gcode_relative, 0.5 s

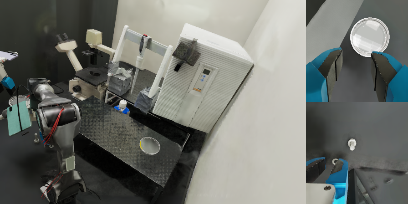R 162 -2 53, 5 5 -100, 56 83 7, 26. L 250 382 97, 27 13 -95, 39 -92 -1, 45. Camera -242 -525 782, 82 19 -54, 38 -88 27

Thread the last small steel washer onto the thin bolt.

T1 G91 G1 X11.6 Y-2.3 Z-13.8 A-1.6 B0.7 C6.0 S27.1
T2 G91 G1 X0.0 Y0.0 Z0.0 A0.0 B0.0 C0.0 S43.9
